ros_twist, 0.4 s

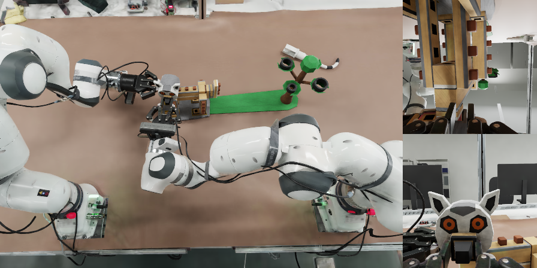R 354 153 197, 99 -11 -2, -11 -99 0, 30. L 447 181 162, -11 -99 -2, 99 -11 1, 15. Camera -94 18 1032, 35 1 -94, -1 -100 -1

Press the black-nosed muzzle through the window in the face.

right_twist: {linear: {x: 0.000, y: 0.000, z: 0.000}, angular: {x: 0.00, y: 0.00, z: 0.00}}
right_gripper: {position: 0.000}
left_twist: {linear: {x: 0.019, y: -0.010, z: 0.043}, angular: {x: 0.00, y: 0.00, z: -0.12}}
left_gripper: {position: 0.000}
